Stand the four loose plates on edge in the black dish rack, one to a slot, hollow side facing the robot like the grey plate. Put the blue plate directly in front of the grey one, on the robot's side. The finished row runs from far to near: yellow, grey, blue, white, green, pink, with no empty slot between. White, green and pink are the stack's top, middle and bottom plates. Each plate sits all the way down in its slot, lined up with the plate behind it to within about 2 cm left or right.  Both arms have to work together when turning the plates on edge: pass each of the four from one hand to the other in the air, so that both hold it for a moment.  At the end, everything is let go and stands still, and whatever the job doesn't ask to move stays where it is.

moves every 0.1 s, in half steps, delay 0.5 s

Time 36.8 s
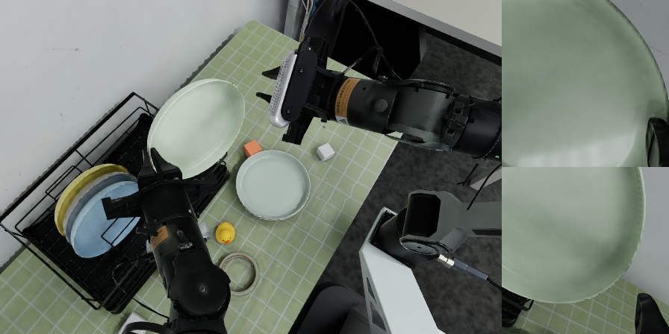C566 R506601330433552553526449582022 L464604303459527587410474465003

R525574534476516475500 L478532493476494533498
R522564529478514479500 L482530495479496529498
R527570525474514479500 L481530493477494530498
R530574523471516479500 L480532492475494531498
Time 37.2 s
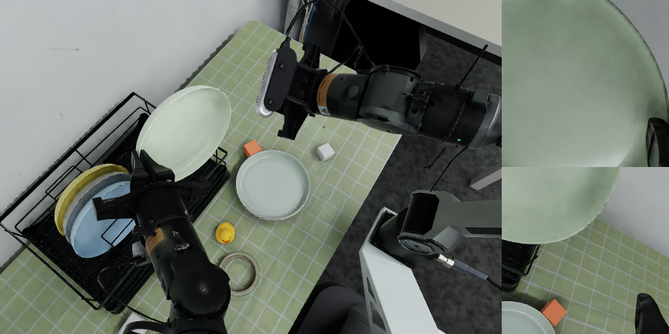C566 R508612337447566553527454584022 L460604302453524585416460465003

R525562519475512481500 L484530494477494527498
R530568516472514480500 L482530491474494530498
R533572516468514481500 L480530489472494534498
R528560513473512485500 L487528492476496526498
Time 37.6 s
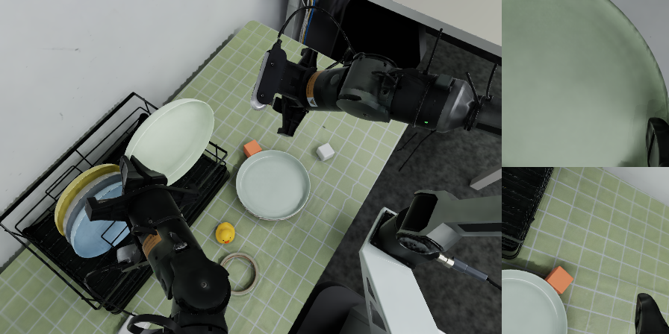C566 R512622341459577549529460587022 L456605301446523581425443466003

R529564507468512485500 L483530490473494528498
R533570506464514486500 L482530488471494532498
R528556505472512487500 L487528492475494527498
R529560500466512489500 L485530488473494528498
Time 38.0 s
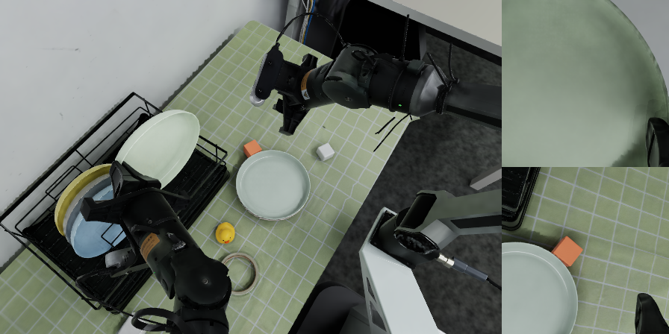C566 R516632345471587541532469589022 L452606299440522577436429470003

R532564498463514491500 L484528487469492533498
R535574495456516491500 L482528484463492537498
R537578490451518495500 L479526480459490540498
R533574488451518499500 L479526480459490540498
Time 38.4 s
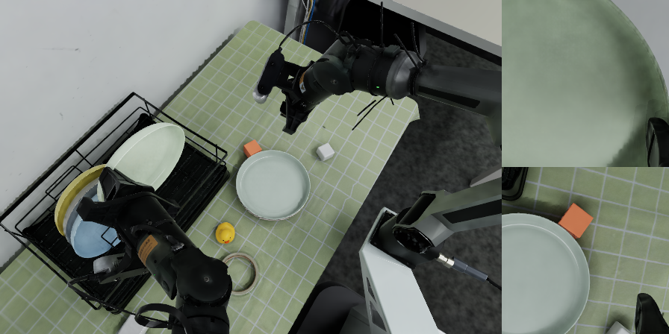C566 R521642347481594528537481591022 L449607297434521572448418476003

R528566488453516503500 L482526481460490537498
R518546488465512502500 L488526486467492527498
R512536489471510503500 L490536492471494522498
R509530489475508505500 L489544495475496520498
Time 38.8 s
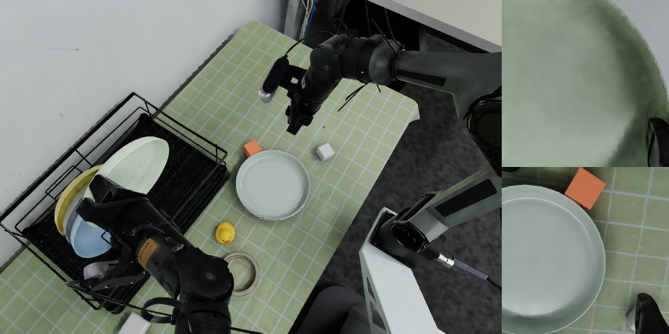C566 R527651347487599511545496589022 L445608294428518566463408485003

R509528489476508507500 L489548498475496517498
R508522490479506505500 L490542500477498516498
R503516491483504504500 L491536501483498514498
R502512492485504503500 L494532502488500511498
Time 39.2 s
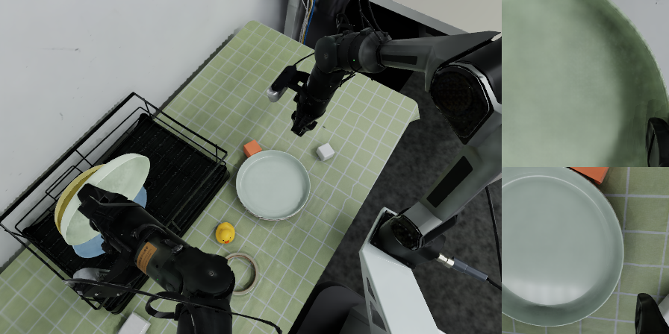C566 R531661347487599492553514584022 L442609291421515560480402499003

R502510492488502503500 L495532503488500508498
R502510492488502503500 L493534504490500507498
R502510492488502503500 L492534503492500506498
R502510492489502502500 L492528503492500506498
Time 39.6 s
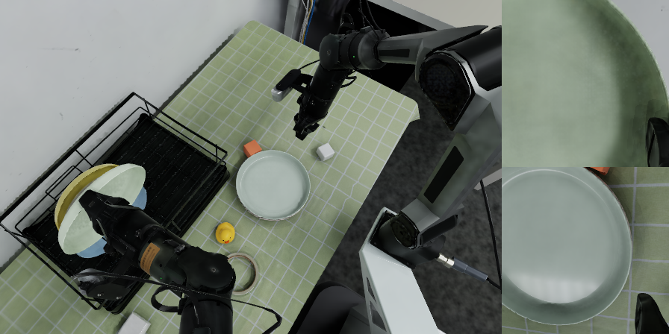C566 R532665346484597483556524579022 L441613290419516557485401506003

R500506493491502501500 L494522502492500506498
R500504493494500502500 L496518501492500506498
R500504493 L496518501493500504498
R500504493494500502500 L496516501493500504498
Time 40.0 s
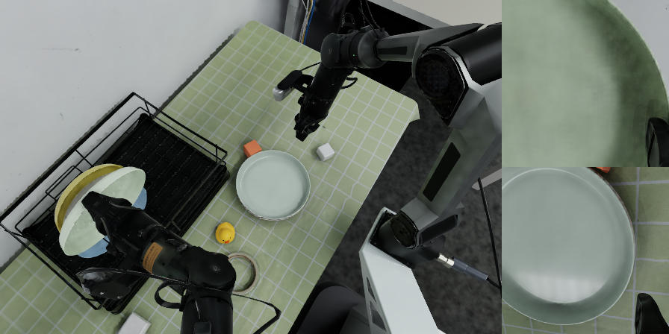C566 R533666346482596479557527578022 L440616290419515557487401508003

R500504493 L497514499493500504498
R501502494 L499510498
L500504500
hold
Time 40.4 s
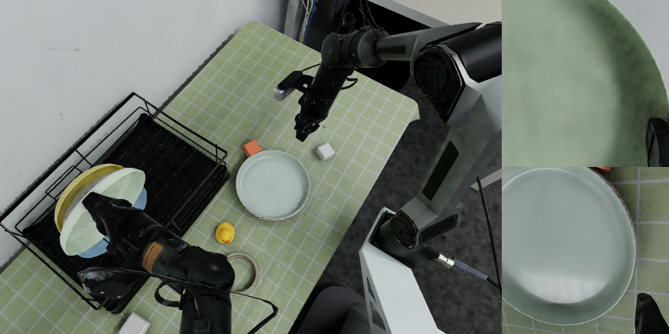C566 R533666346481596478557528577022 L440617291419515557488401508003

hold
hold
hold
R496516498 L503508498
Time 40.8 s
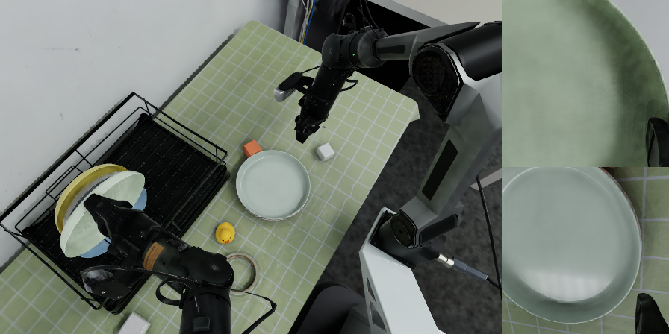C566 R533667345481595476557531576022 L440619290419515556489401511003

R492532496 L507516496
R486556490 L510522493
R481576486501500502500 L513524494
R485562488 L512518497
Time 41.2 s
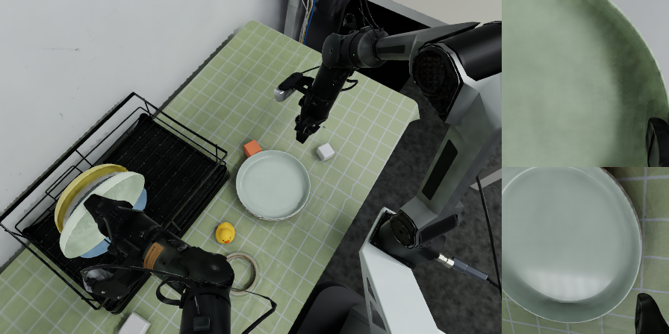C566 R533667345481595476557531576022 L440619290419515556490401512003

R485558488 L513520498
R485556488 L513524498
R487554487 L508534502499500496498
R489546488 L503540505498500494498
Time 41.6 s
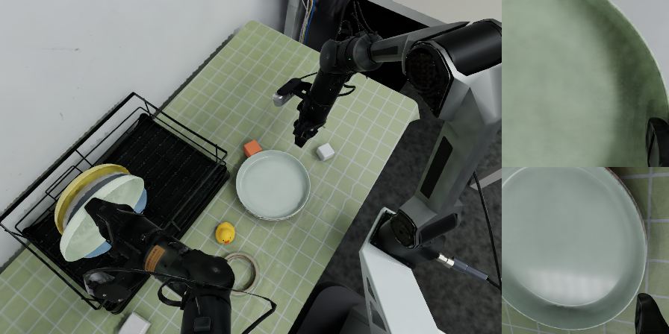C566 R532672344481595474558532575022 L439621289418515555491401512003

R494528495 L498546511497502492498
R498514497 L492550513498502489498
R499508498 L490552517498502487498
R501506497 L486550519497502485498
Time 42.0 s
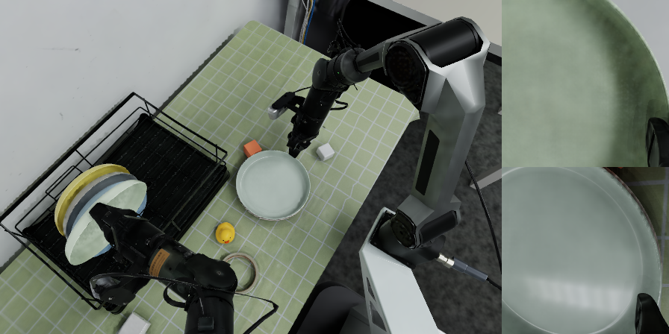C566 R530681342480594474558533575022 L440625288418515555490401512003

R501504497 L491534516499500488498
R501504497 L493528512499500488498
L493526512500500490498
L492528510498500489498
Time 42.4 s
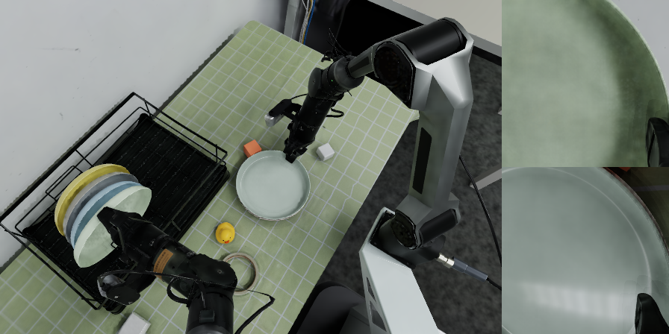C566 R529686341480595474557533575022 L440632289418519555488402516003

L493528507498500489498
R500500500500500500477 L495524506499500491498
R500500500500500500477 L495522506499500491498
R500500500500500500490 L495520506499500491498
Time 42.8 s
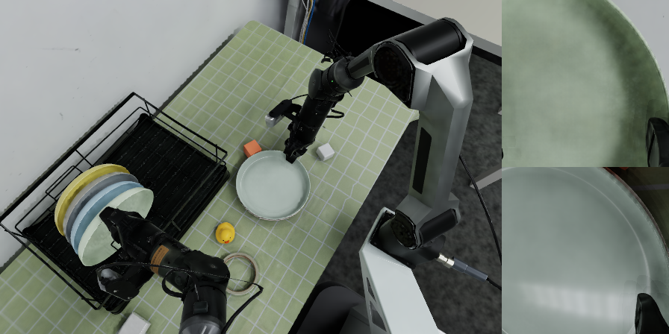C566 R529686341480595475557532575022 L438638291420523555485403518003

L495520506500498490498
L495516506500498493498
L496510505501498494498
L498506504
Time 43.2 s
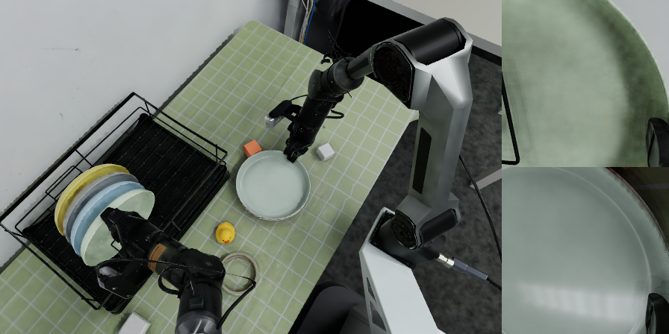C566 R529686341480595475557532576008 L437642292420526555482404520003

hold
hold
hold
R503486501 L498500501502500496521
